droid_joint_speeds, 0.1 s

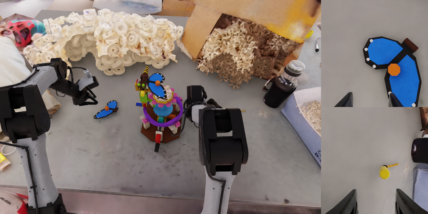R joints 8 123 74 -6 45 -35, 494 -278 47, 51 -64 -57, 21 -55 81, 40. L joints 17 134 111 -60 37 73, 486 270 65, 26 -55 -79, -86 -51 7, 37. Camera -48 -95 761, 60 7 -80, 12 -99 0

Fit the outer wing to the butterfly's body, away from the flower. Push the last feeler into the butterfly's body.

[0.00, 0.01, 0.01, -0.01, -0.02, 0.01, 0.58, 0.01, 0.00, 0.03, -0.04, -0.03, -0.01, 0.62]
